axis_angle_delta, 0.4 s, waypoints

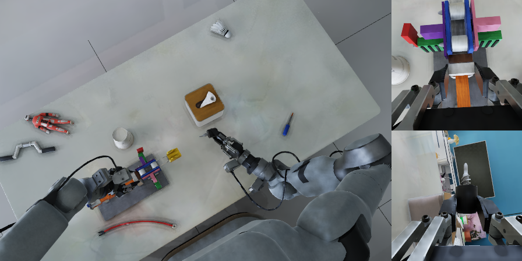R 385 -196 123, 93 38 2, 4 -17 98, 28. L 374 110 110, 2 -50 -86, -100 -4 0, 34. Camera 143 0 1365, 21 -12 -97, -48 -88 0

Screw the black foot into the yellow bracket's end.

right position: -0.1 5.6 -0.7; rotation: -0.69 -0.25 0.68 11.0; gripper: 0.0
left position: 0.0 0.0 0.0; rotation: 0.20 0.86 -0.48 0.1; gripper: 0.0
